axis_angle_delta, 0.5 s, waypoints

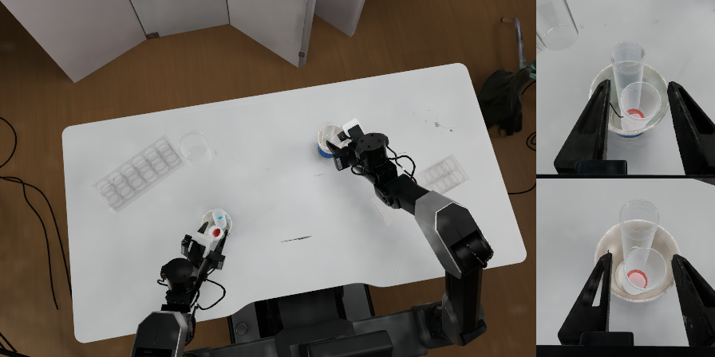R 497 -144 117, 75 29 -60, 36 -93 0, 46. L 320 204 125, 77 -48 -41, -53 -84 -1, 46. Camera 144 105 1210, 25 -5 -97, -18 -98 0

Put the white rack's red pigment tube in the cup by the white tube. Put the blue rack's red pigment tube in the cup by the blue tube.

right position: -2.7 -1.1 4.1; rotation: -0.77 0.33 0.54 0.5; gripper: 4.9
left position: -2.7 1.4 4.0; rotation: 0.53 0.64 0.56 0.6; gripper: 4.9
